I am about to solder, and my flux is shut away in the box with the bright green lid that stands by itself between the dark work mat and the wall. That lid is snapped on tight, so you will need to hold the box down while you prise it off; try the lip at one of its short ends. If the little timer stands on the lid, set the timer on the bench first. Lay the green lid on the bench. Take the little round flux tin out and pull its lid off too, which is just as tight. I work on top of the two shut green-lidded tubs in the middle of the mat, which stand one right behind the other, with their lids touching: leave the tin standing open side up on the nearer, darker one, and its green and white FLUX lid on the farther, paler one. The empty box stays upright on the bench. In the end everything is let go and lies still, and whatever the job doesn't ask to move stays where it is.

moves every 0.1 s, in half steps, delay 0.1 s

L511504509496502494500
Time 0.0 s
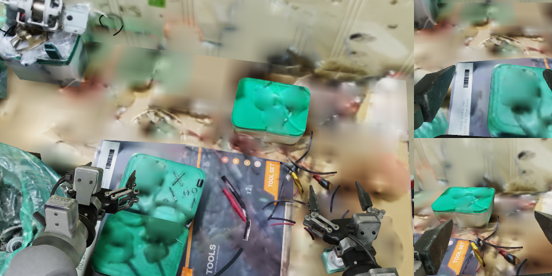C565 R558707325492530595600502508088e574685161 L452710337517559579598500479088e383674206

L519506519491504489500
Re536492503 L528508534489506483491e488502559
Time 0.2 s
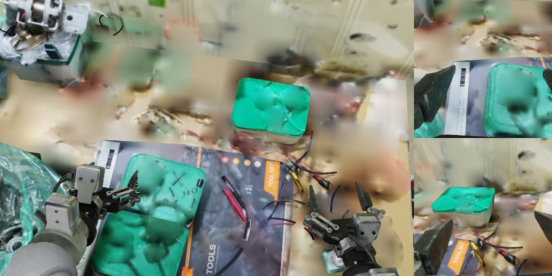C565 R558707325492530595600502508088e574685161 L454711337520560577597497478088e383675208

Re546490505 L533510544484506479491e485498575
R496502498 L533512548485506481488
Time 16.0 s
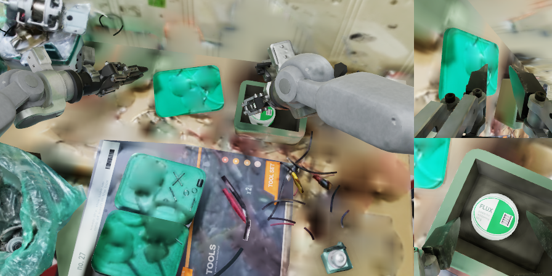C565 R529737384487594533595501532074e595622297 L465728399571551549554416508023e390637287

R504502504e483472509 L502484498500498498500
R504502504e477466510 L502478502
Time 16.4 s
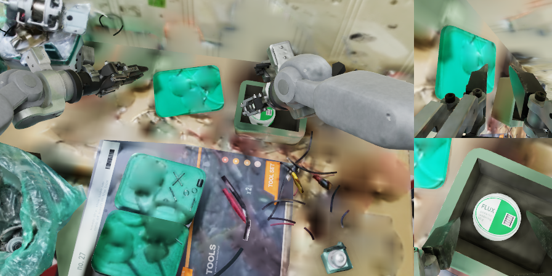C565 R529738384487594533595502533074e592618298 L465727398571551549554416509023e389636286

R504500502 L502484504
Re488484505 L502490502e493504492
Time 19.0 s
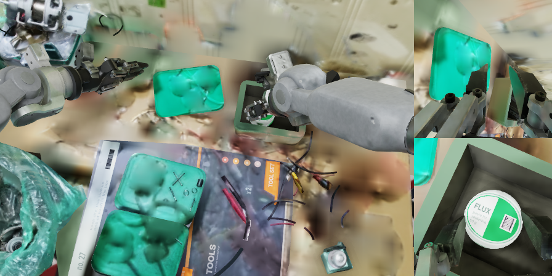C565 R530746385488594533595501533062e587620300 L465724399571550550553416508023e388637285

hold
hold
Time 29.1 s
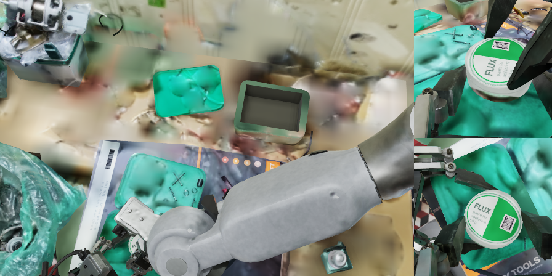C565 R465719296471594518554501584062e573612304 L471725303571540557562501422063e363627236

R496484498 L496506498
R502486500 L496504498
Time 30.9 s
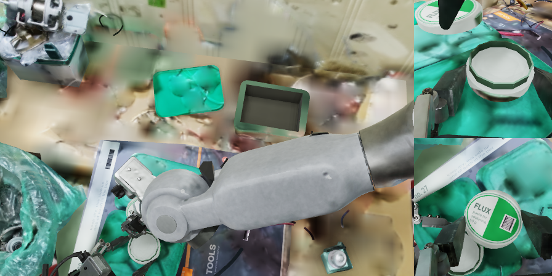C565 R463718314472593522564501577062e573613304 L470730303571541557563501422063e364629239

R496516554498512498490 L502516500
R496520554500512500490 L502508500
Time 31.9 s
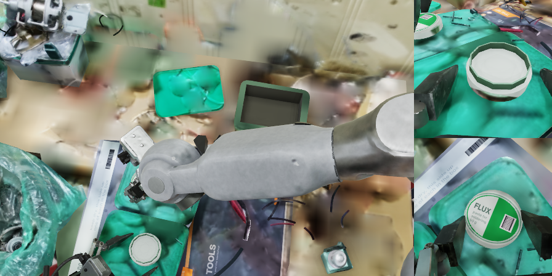C565 R463731333475594525572501569062e568621305 L470732302571541556562501421084e364630240

R498506500 L474448478496500504500
R498502500500500500519 L472438478495500508500
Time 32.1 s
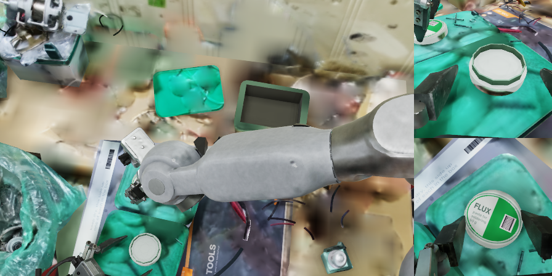C565 R463733333475594525572501569062e568622305 L468729300571542556562501422084e363626235

R498502500500500500519 L475430484493498511500
R498502500500500500517 L487444493496498506500
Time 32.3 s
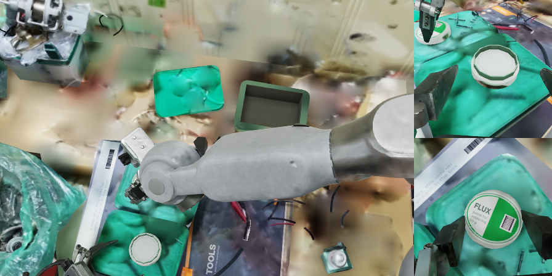C565 R463733333475594525572501569062e568622305 L464725297569547555562500421084e363619225

R498502500500500500507 L494454496498500504500e507458459
L487464493496500504500e509458463
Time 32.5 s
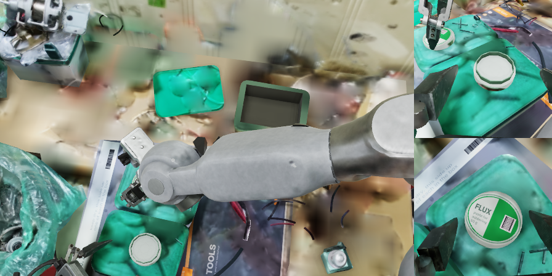C565 R462733333475594525572501569079e567622305 L462718295567550554562501422084e364612216

R500486500 L491478493
R500470500 L500492498
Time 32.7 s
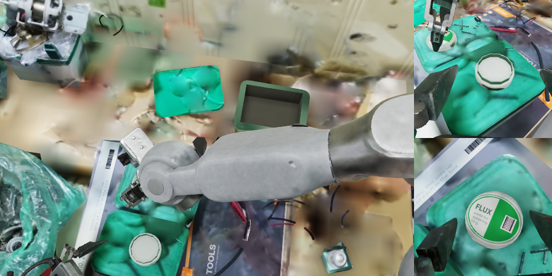C565 R462733333475594525572501569080e567622305 L461715295567552554562501422084e364609213

R502444500e520478497 L502498500
R502432502502500502500e524472496
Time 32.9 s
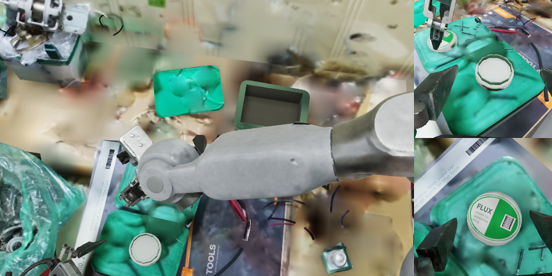C565 R462731332476594524572501569080e568621305 L461714294567552554562501422084e365608212

R498446502
R500456500
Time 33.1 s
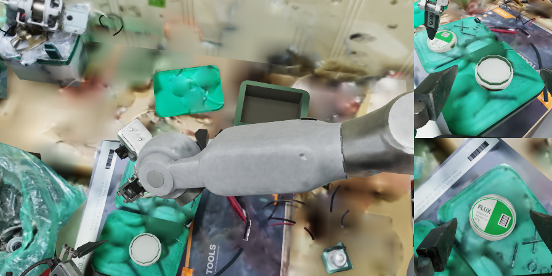C565 R462724333475594525572501569080e570618304 L461714294567552554562501422084e365608212

R502460498502500502500
R502458502
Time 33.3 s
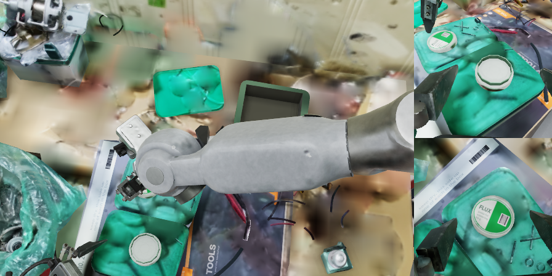C565 R463720332475593525572501569080e571616304 L461714295567552554562501422084e365608212

R502466500
R502472500
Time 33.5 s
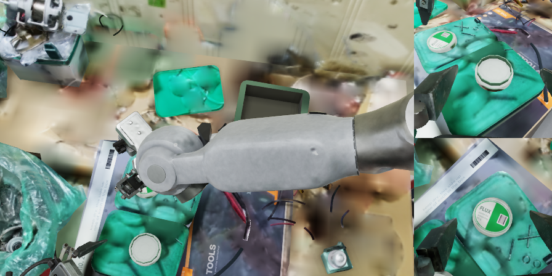C565 R463716332474593526572501569080e572614304 L461714294567552554562501422084e365608212

R502484500e500474498
R502486500e500474498
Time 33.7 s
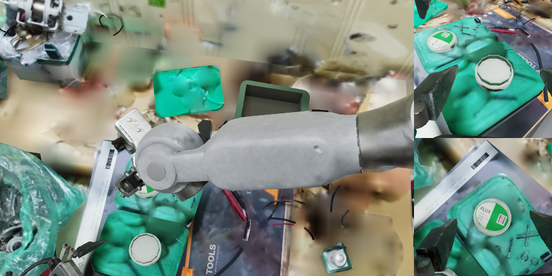C565 R463714332474593526573501569080e572612304 L461714294567552554562501422084e365608212

R502486500502500500500
R500484498
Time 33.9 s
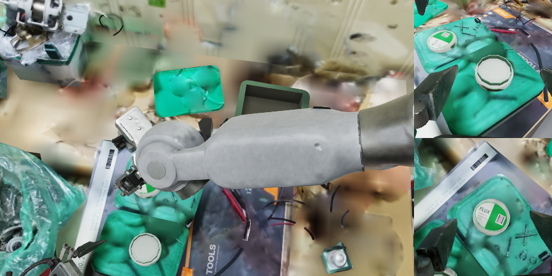C565 R463713332474593526573501569080e572610303 L461714294567552554562501422084e365608212

R502482498
R502480502
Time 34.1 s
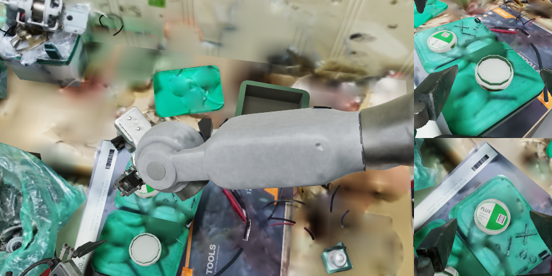C565 R463712332474593526573501569080e572609303 L461714294567552554562501422084e365608212

R502486500
R500494500e500482498
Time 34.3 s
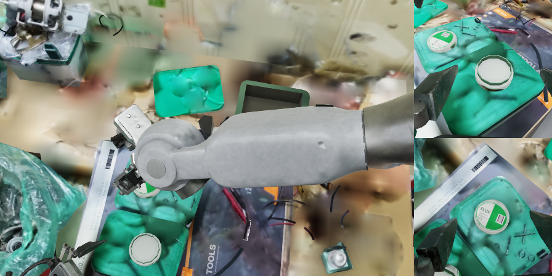C565 R463710332474593526573501569080e573608303 L461714294567552554562501422084e365608212

Re498486498
hold
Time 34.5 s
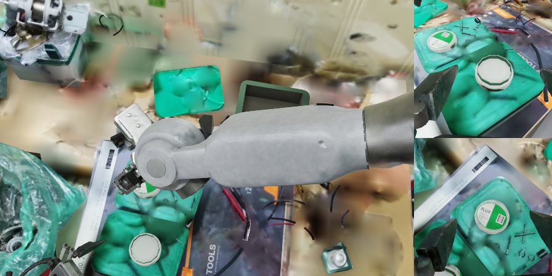C565 R463710332473593526573501569080e573607303 L461714294567552554562501422084e365608212

hold
hold
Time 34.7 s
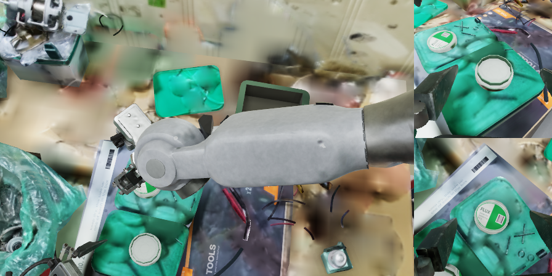C565 R463710332474593526573501569080e572607303 L461714294567552554562501422084e365608212

hold
hold
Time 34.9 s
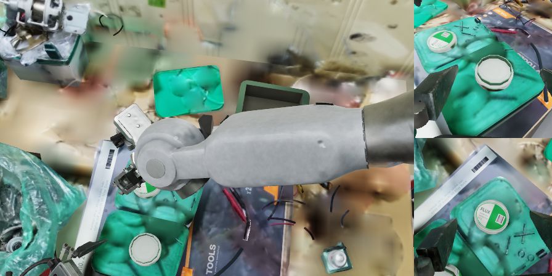C565 R463710332474593526573501569080e572607303 L461714294567552554562501422084e365608212

hold
hold
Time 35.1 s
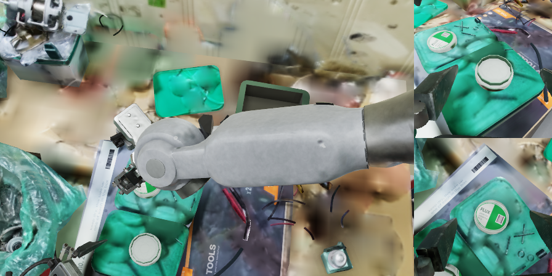C565 R463710332474593527573501569080e572607303 L461714294567552554562501422084e365608212

hold
hold
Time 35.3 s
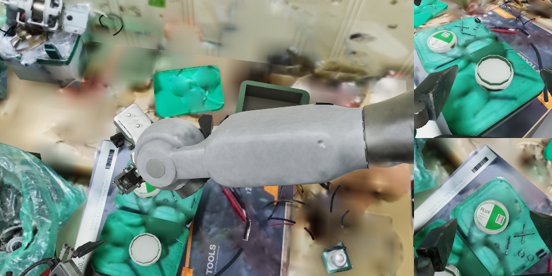C565 R463710332474593527573501569080e572607303 L461714294567552554562501422084e365608212

hold
hold
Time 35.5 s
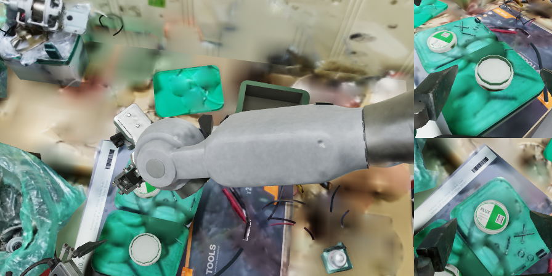C565 R463710332474593527573501569080e572606303 L461714294567552554562501422084e365608212

hold
hold
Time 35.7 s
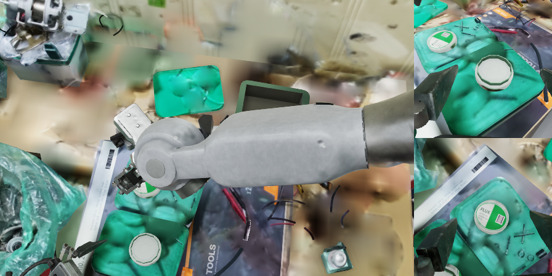C565 R463710332474593527573501569080e572606303 L461714294567552554562501422084e365608212

done
